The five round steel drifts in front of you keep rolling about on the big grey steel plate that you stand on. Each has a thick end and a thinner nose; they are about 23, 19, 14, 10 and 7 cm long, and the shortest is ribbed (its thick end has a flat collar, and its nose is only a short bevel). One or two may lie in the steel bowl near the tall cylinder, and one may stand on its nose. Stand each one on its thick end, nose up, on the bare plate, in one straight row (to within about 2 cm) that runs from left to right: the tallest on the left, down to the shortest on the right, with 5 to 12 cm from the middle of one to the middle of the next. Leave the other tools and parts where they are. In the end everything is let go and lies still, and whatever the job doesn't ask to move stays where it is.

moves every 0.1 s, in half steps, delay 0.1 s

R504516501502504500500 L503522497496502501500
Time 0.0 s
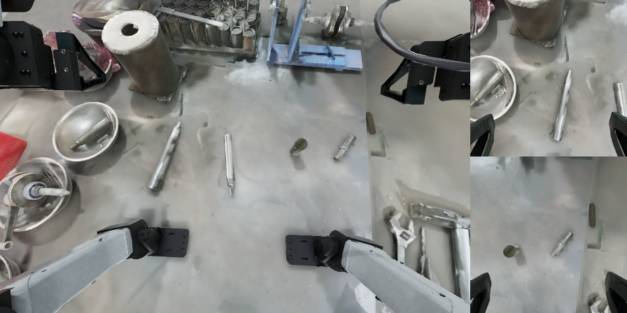C572 R572559296503589545600499497098 L434557304503587549600499496098

R507532502504508499500 L507546494492504502500
R514566505508518498500 L513592486480508503500
R521584509515528494500 L517620484473514507500
R529594516523540492500 L520636481467520510486
R533592527529548491500 L518640483464522511486
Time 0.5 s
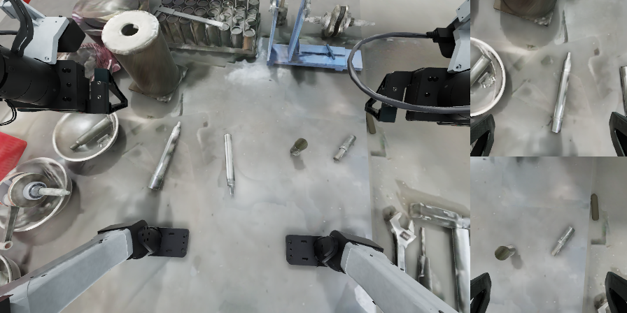C572 R573570295505590544600499491098 L436570301504593537600498493098

R537590534536554487479 L518642483462522512471
R540590537540558486479 L517648484458522512478
R542592535542562486472 L516650482460522512485
R544590535544566485483 L514644480464520511500
R544588535544562485490 L507612488475516508500
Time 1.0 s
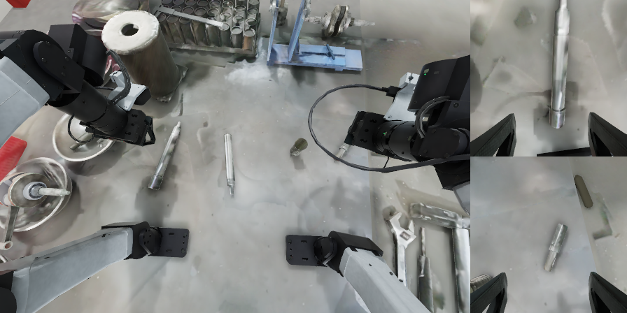C572 R577596295524585547593495463070 L441601295503600507598499479062

R541584531542560488500 L505582495485512506500
R536560530538548488500 L500542502495506505500
R530538530533536490500 L500520500
R522502530529524493500 L499508496
R514488525523516494500 L498506490
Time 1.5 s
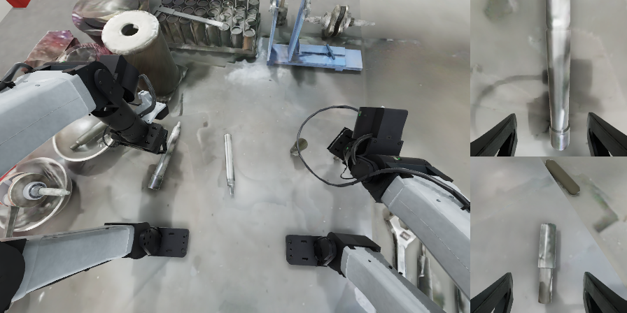C572 R582618296544576548577497436061 L443616295499600497596500472060

R508486517515510494500 L499506486494502501500
R506492507507506496500 L499506486494502499500
R504500501503504497500 L499506486494502499500
R503502497 L500504490
R503502497 L500502492
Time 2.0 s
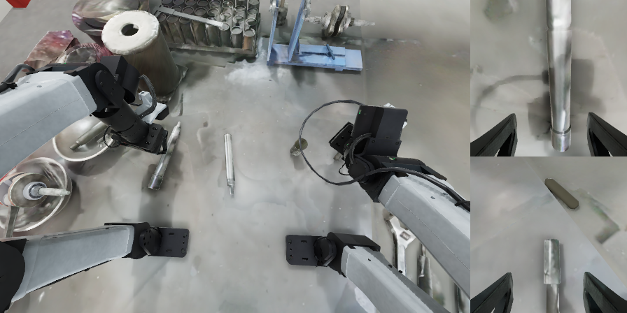C572 R583616299547571552574501433061 L443617295499600497596500472060

R501502496 L500502492
L501500494
hold
hold
hold
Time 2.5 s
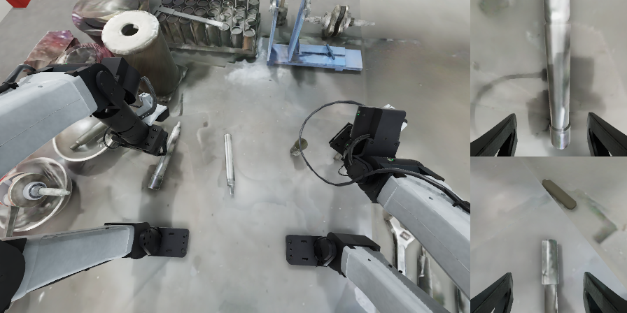C572 R584616299548570552573500432061 L443617293499600495596499471060

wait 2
L504516499495498503500
L506530499487498505500
L509550496467494510500
L511558493452492514500
L508556500458490514500
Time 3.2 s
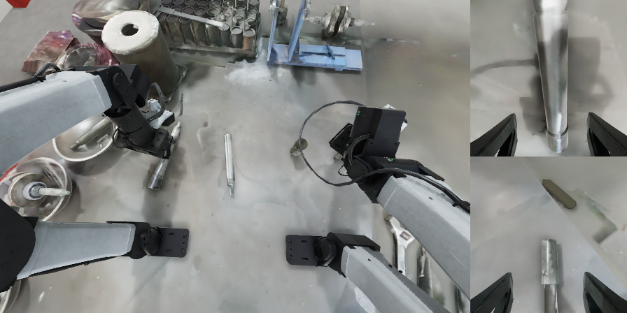C572 R584616299548570552573500432061 L444623292497598482596498471060

L504550501470490513500
L501534498486492510500
L498524500496494507500
L499510506501496504479
L500506508503496503479
